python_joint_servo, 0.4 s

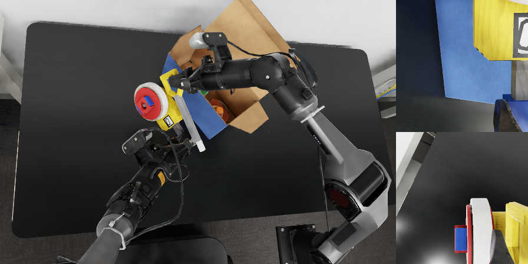R joints 31 120 -110 30 53 0, 429 50 239, 25 63 -73, 41 -76 -51, 36. L joints -36 91 -30 15 -28 -91, 306 41 159, 63 -60 -49, 20 -47 86, 27. Camera 163 197 850, 22 -27 -94, -12 -96 25
right.servo_j([0.541, 2.098, -1.927, 0.524, 0.921, 0.001])
right.gripper.move(0.036)
left.servo_j([-0.628, 1.595, -0.523, 0.258, -0.491, -1.592])
left.gripper.move(0.027)

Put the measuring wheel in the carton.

right.servo_j([0.550, 2.106, -1.929, 0.540, 0.914, 0.000])
left.servo_j([-0.629, 1.585, -0.532, 0.245, -0.506, -1.577])
left.gripper.move(0.000)
